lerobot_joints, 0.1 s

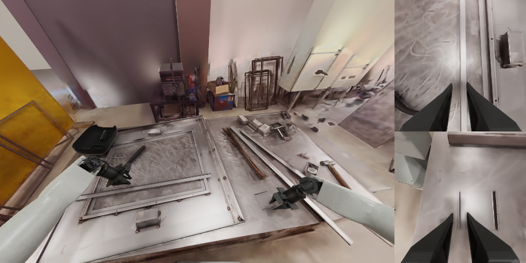R joints -12 -72 46 101 -6 4 60, 378 -329 18, -13 51 -85, 97 25 0, 28. L joints -3 58 -5 -92 -3 9 78, 477 445 94, 7 -47 -88, -99 -16 0, 28. Torso joints -314. Base. Camera 156 60 750, 74 1 -67, 1 -100 -1
{"right_j1.pos": -12.0, "right_j2.pos": -71.7, "right_j3.pos": 46.4, "right_j4.pos": 100.7, "right_j5.pos": -6.4, "right_j6.pos": 4.3, "right_j7.pos": 60.2, "right_grip.pos": 31, "left_j1.pos": -2.9, "left_j2.pos": 58.3, "left_j3.pos": -4.6, "left_j4.pos": -92.1, "left_j5.pos": -2.7, "left_j6.pos": 9.1, "left_j7.pos": 78.4, "left_grip.pos": 31, "t1.pos": -314.2, "forward.pos": 0.0, "left.pos": 0.0, "turn_left.pos": 0.0}

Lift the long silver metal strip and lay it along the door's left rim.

{"right_j1.pos": -12.0, "right_j2.pos": -72.4, "right_j3.pos": 46.1, "right_j4.pos": 102.3, "right_j5.pos": -7.4, "right_j6.pos": 3.6, "right_j7.pos": 60.2, "right_grip.pos": 31, "left_j1.pos": -2.9, "left_j2.pos": 58.3, "left_j3.pos": -4.6, "left_j4.pos": -92.1, "left_j5.pos": -2.7, "left_j6.pos": 9.1, "left_j7.pos": 78.4, "left_grip.pos": 31, "t1.pos": -314.2, "forward.pos": 0.0, "left.pos": 0.0, "turn_left.pos": 0.0}
